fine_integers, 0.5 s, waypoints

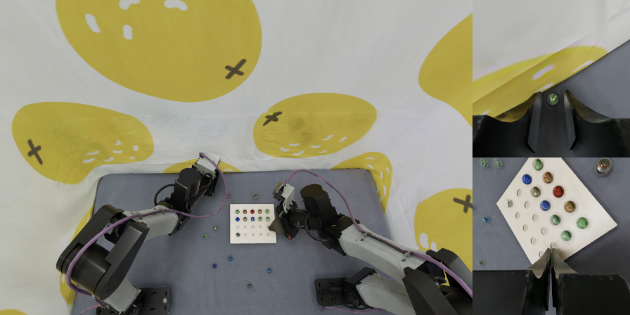R 190 -101 26, 20 75 -63, 68 -57 -46, 1. L 372 83 27, 75 -46 -47, -53 -85 0, 30. Camera 66 26 851, 41 -3 -91, -5 -100 1
18971,-10072,2590,-22083,-7678,-6266,115,37240,8312,2692,23833,-6800,14323,2954

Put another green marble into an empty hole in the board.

18585,-10410,2117,-22345,-7711,-5997,192,36934,8503,2065,23998,-6873,14144,2970
